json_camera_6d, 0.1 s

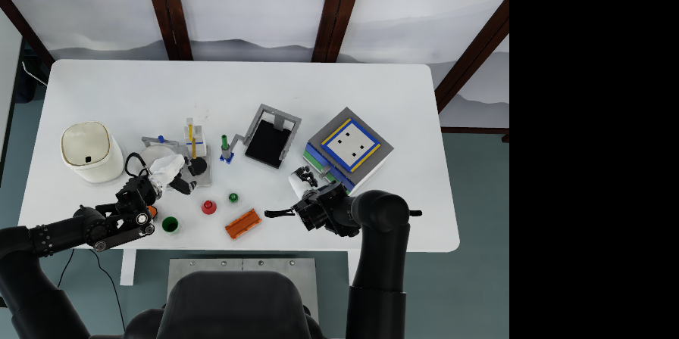R 197 36 1176, 74 -1 67, -67 5 74, 56, tips -55 116 179, -60 190 193, -61 125 142, -81 131 131, -100 135 121. L -158 24 1111, 71 19 68, -14 -91 40, 14, tips 44 114 194, 51 159 205, 49 121 147, 71 121 140, 92 120 134. Camera 1165, 1 -36 -93
{"right": {"position": [0.197, 0.036, 1.176], "rotation": [0.039, 0.999, -0.028, -0.668, 0.047, 0.742], "gripper": 0.056, "thumb": [-0.055, 0.116, 0.179], "index": [-0.060, 0.190, 0.193], "middle": [-0.061, 0.125, 0.142], "ring": [-0.081, 0.131, 0.131], "little": [-0.100, 0.135, 0.121]}, "left": {"position": [-0.158, 0.024, 1.111], "rotation": [-0.694, 0.376, 0.613, -0.137, -0.906, 0.401], "gripper": 0.014, "thumb": [0.044, 0.114, 0.194], "index": [0.051, 0.159, 0.205], "middle": [0.049, 0.121, 0.147], "ring": [0.071, 0.121, 0.140], "little": [0.092, 0.120, 0.134]}}

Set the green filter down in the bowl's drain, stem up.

{"right": {"position": [0.197, 0.036, 1.176], "rotation": [0.040, 0.999, -0.029, -0.669, 0.048, 0.742], "gripper": 0.061, "thumb": [-0.055, 0.117, 0.179], "index": [-0.061, 0.190, 0.193], "middle": [-0.061, 0.125, 0.142], "ring": [-0.081, 0.131, 0.131], "little": [-0.100, 0.135, 0.121]}, "left": {"position": [-0.151, 0.035, 1.112], "rotation": [-0.709, 0.376, 0.597, -0.120, -0.898, 0.424], "gripper": 0.014, "thumb": [0.044, 0.113, 0.194], "index": [0.051, 0.159, 0.205], "middle": [0.049, 0.121, 0.147], "ring": [0.071, 0.121, 0.140], "little": [0.092, 0.120, 0.134]}}
